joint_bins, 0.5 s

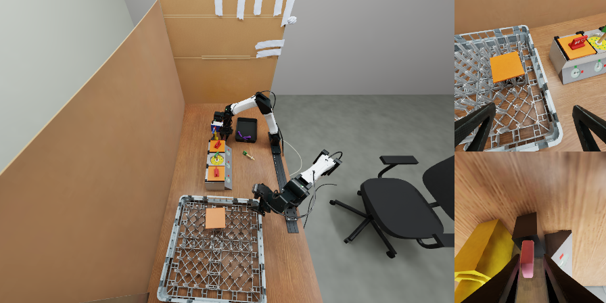R joints -8 115 85 -54 -20 100, 401 -250 74, 14 32 -94, -95 32 -3, 27. L joints 37 56 57 -54 40 42, 254 308 265, 75 -24 -61, -30 -95 0, 89. Camera 379 622 1060, 0 -61 -79, -100 0 0

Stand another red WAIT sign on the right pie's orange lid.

119 80 82 171 119 121 76 128 128 128 128 128 128 247
